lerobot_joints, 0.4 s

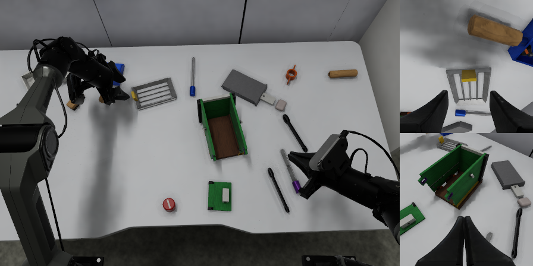R joints -17 67 -19 -99 -48 54, 250 -210 156, 58 63 -52, 73 -68 0, 0. L joints 3 131 -106 -28 66 -89, 485 222 79, 15 -41 -90, 96 26 4, 50. Camera 9 2 853, 40 0 -92, -1 -100 -1
{"right_j1.pos": -17.4, "right_j2.pos": 66.9, "right_j3.pos": -19.1, "right_j4.pos": -98.7, "right_j5.pos": -47.9, "right_j6.pos": 53.9, "right_grip.pos": 0, "left_j1.pos": 2.9, "left_j2.pos": 130.8, "left_j3.pos": -106.4, "left_j4.pos": -28.2, "left_j5.pos": 65.9, "left_j6.pos": -88.6, "left_grip.pos": 50}

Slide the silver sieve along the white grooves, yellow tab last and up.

{"right_j1.pos": -17.7, "right_j2.pos": 66.5, "right_j3.pos": -18.3, "right_j4.pos": -99.2, "right_j5.pos": -47.6, "right_j6.pos": 53.6, "right_grip.pos": 0, "left_j1.pos": 4.6, "left_j2.pos": 132.5, "left_j3.pos": -104.7, "left_j4.pos": -33.5, "left_j5.pos": 65.0, "left_j6.pos": -86.9, "left_grip.pos": 50}
